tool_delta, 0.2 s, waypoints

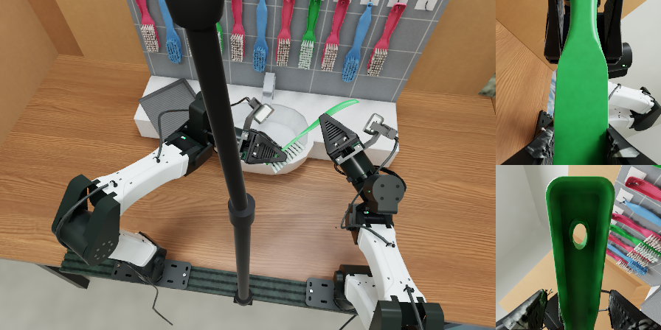R 156 595 463, -56 -41 72, 19 78 59, 43. L 70 656 414, 94 5 -34, -18 -77 -61, 34. Camera 981, 0 86 51, 100 0 0

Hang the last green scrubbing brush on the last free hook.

R500500500500500500501 L500500500500500500496
